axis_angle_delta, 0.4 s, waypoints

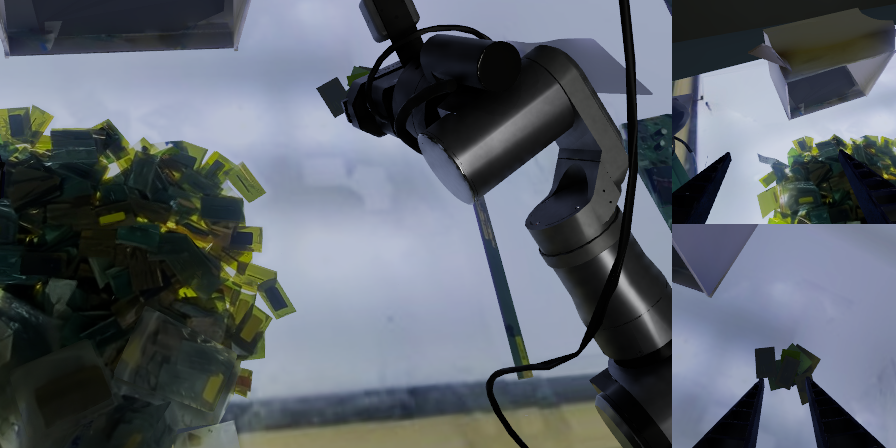R 523 -100 81, 58 7 -81, 33 -93 16, 40. L 445 320 227, 81 -21 -55, -27 -96 -3, 103. Camera 159 193 847, 26 -27 -93, -15 -96 24

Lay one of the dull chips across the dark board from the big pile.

right position: 1.7 2.4 -3.9; rotation: -0.57 0.77 0.29 8.3; gripper: 3.4
